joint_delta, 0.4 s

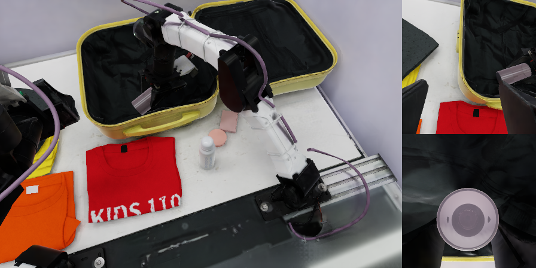R joints 28 140 132 -81 -13 101, 395 -9 86, -8 23 -97, -95 -30 1, 49. L joints -30 47 44 -12 -24 -21, 293 202 268, 97 -8 -24, -2 -97 25, 91. Camera -117 -8 719, 47 -15 -87, -31 -95 -1

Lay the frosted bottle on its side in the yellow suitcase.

R498515446575442511481
